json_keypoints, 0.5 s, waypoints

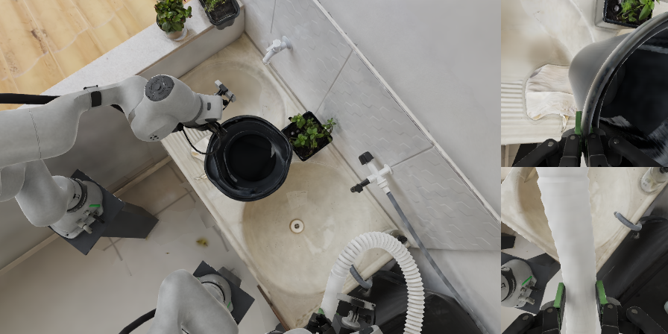R 196 -584 432, 21 15 -97, 33 -94 -7, 39. L 464 -39 311, 19 -29 -94, -18 -95 25, 6. Camera 234 -316 1413, 17 12 -98, 57 -82 0
{"right": {"points": [171.0, -601.5, 548.2, 186.7, -555.9, 434.4, 206.2, -611.6, 430.2]}, "left": {"points": [441.2, -5.1, 423.8, 462.1, -51.7, 314.5, 466.9, -27.0, 307.9]}}

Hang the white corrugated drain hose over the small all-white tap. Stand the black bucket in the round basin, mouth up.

{"right": {"points": [171.1, -601.3, 547.9, 193.1, -574.1, 432.6, 199.8, -592.9, 431.2]}, "left": {"points": [400.1, -182.8, 417.7, 414.5, -241.8, 313.7, 421.7, -224.5, 306.8]}}
